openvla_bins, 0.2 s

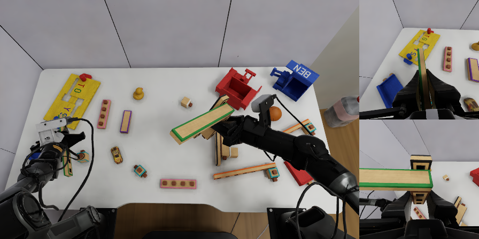R 103 6 623, -78 -30 54, 62 -28 73, 31. L -405 45 802, -22 -40 89, 96 -27 11, 15. Camera 854, -4 -40 -92

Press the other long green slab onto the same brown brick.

128 128 128 128 128 128 0 117 136 134 129 130 139 0
